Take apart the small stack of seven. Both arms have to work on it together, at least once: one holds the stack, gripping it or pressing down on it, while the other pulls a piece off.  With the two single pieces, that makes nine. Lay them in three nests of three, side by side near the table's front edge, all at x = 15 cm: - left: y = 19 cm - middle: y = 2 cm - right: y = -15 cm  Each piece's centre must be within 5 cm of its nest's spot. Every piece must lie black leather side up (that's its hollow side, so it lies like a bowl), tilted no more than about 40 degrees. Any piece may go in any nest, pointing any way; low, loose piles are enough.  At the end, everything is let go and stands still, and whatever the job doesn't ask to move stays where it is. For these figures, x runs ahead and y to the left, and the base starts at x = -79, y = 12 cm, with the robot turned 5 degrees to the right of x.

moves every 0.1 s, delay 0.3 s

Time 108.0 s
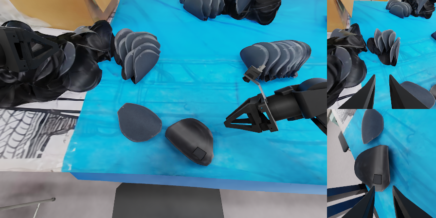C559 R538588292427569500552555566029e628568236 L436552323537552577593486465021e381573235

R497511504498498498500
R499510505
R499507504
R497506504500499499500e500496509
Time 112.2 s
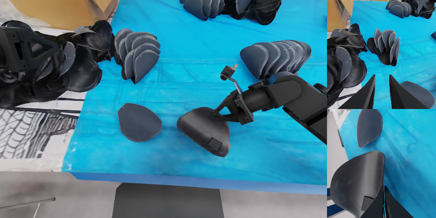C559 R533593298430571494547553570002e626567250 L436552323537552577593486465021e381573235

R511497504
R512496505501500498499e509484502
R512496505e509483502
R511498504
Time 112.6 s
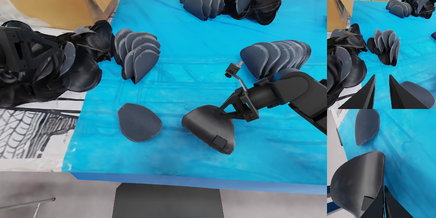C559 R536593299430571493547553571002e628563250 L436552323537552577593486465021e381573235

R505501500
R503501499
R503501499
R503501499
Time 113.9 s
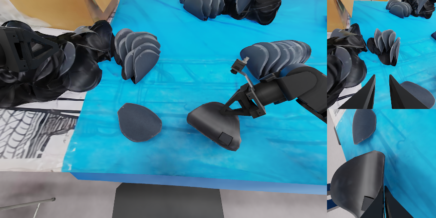C559 R539591301432573494548551571002e630559251 L436552323537552577593486465021e381573235

R518502508502498499499
R530506515502499498499
R534507518502499498499
R532505520502500498499
R527507518e505488502
R520509516503501499499e503491503
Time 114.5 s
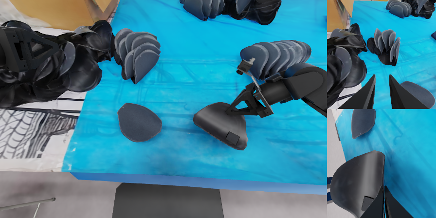C559 R546593302432573491544550575002e632556250 L436552323537552577593486465021e381573235

R519512511501500497499
R511509507
R506508507
R502508505
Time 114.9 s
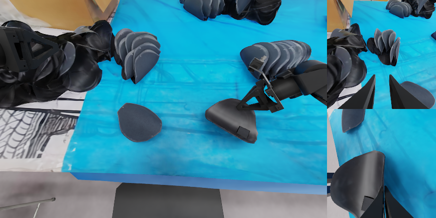C559 R556597308433573492543548576002e634552249 L436552323537552577593486465021e381573235

R501509504
R499509502
R497510501
R496507501
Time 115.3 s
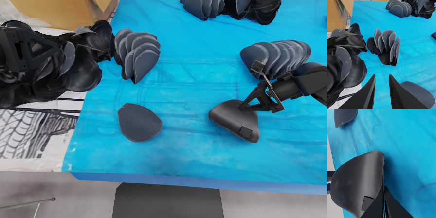C559 R559600309434575493545547576002e634552249 L436552323537552577593486465021e381573235

R494508500
R493510499
R493509498
R493507497
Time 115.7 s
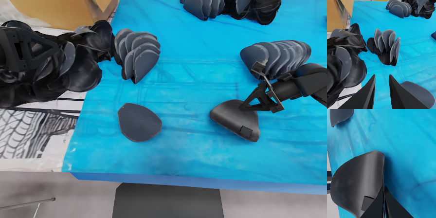C559 R560601310434575494545546576002e634553249 L436552323537552577593486465021e381573235

R494505498
R494505498
R494505498
R493504498
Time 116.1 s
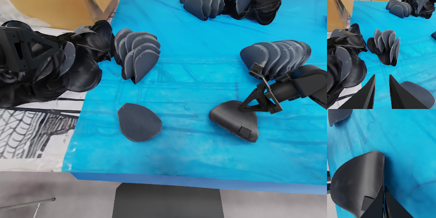C559 R560603310434575494545546576002e633553250 L436552323537552577593486465021e381573235

R493504498
R493504498
R493504498
R493504498
R495503498
R498502499
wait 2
R499501500501499500514
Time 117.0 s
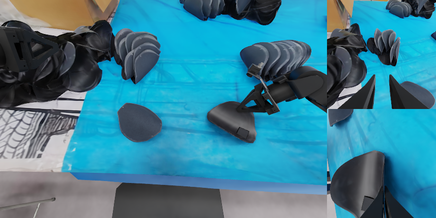C559 R559603310434575493544547577002e633554250 L436552323537552577593486465021e381573235

R499501500501499500512
R499501500500500500510
hold
hold
hold
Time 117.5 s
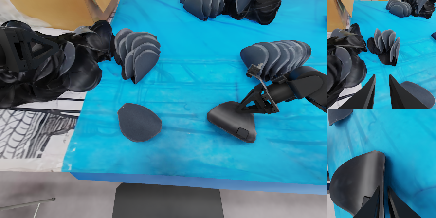C559 R558604310434575493544546577013e633554250 L436552323537552577593486465021e381573235

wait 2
R505495501
R510489501
R518478503
R526469505
R519465505502504500523
R507464505502506502523
R488471496500508505513
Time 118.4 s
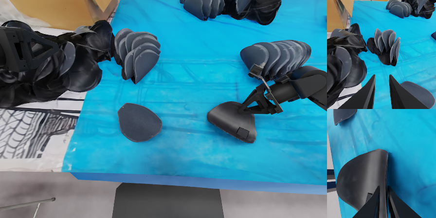C559 R562600308433574490543550575013e634552249 L436552323537552577593486465021e381573235

R479476492498511507500
R474483484496511509500
R473490481495512509500
R472491482495513509500
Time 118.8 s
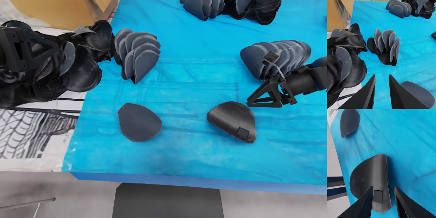C559 R561592310429570498550553568035e636548246 L436552323537552577593486465021e381573235

R472489482495512509500
R471489481495512509500
R470490482495513510500
R467489481495512511500
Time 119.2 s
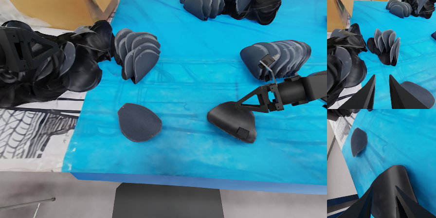C559 R550590306421560509556565552035e637549242 L436552323537552577593486465021e381573235

R464489481495512511500
R463488481495512512500
R464489481496512512500
R466492482495512512500
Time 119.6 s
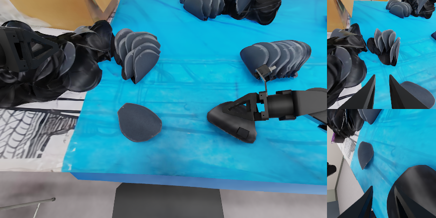C559 R539589302418552523557575532035e636554239 L436552323537552577593486465021e381573235

R465493481495512512500
R466497482495513512500
R465499481494512513500
R466503481493512512500
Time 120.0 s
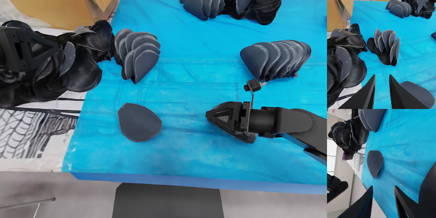C559 R527589297418543538551585514035e630565236 L436552323537552577593486465021e381573235

R466504482494513512500
R467504482494513512500
R470506483493512511500
R480503489496507507500
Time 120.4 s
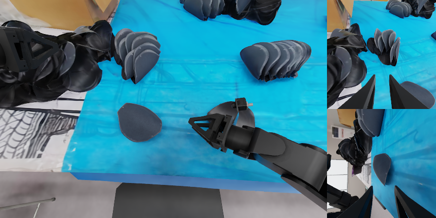C559 R515591293422535553539592497035e618581230 L436552323537552577593486465021e381573235

R485506494498505504500
R489508499499505503500
R486511496497504504500
R491509498497503502500
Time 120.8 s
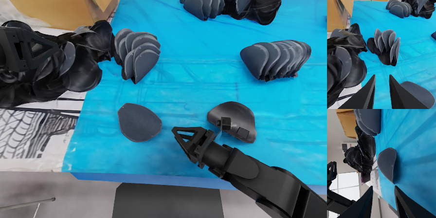C559 R505593288428529563526596487035e604593220 L436552323537552577593486465021e381573235

R494508500
R496506502500502501500
R496508502
R495508501
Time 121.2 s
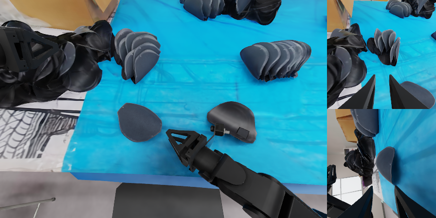C559 R501596287429528565522596483035e600596218 L436552323537552577593486465021e381573235

R496506501499501500500
R496505502
R496505502
R498505501
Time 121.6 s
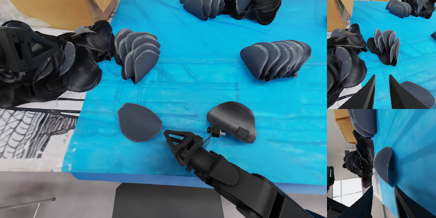C559 R499599287430528566521596482035e598597217 L436552323537552577593486465021e381573235

R500502501
hold
hold
R493501506
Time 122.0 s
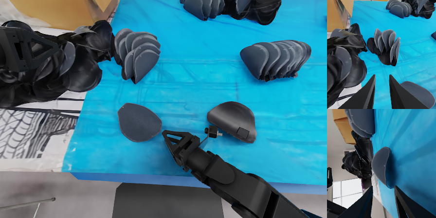C559 R498600288431528567520596481035e596598217 L436552323537552577593486465021e381573235

R487502512
R483503516
R485501521
R486504519
R485504518
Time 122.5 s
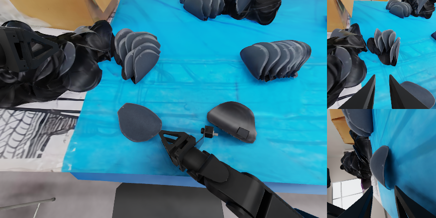C559 R495602289431528566520596480035e593600218 L436552323537552577593486465021e381573235

R491502512
R497499508
R499495505501499500482
R497490507501500500482
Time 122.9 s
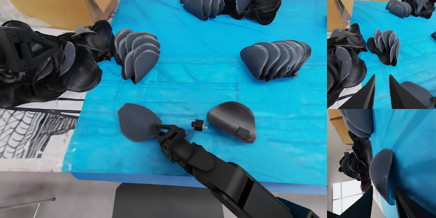C559 R490603295431528567520596480035e587603223 L436552323537552577593486465021e381573235

R495483510502500501483
R495483510501500500488
R496483510501500500488
R495486509500500500492
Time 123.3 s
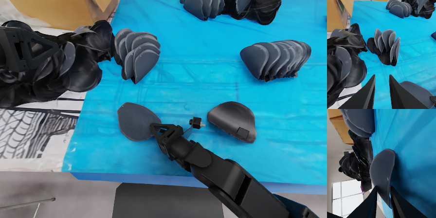C559 R488602296431528566520596480020e586603225 L436552323537552577593486465021e381573235

R496486508500500499487
R497485508500500500489
R501478506501500500490
R504474503501500500492
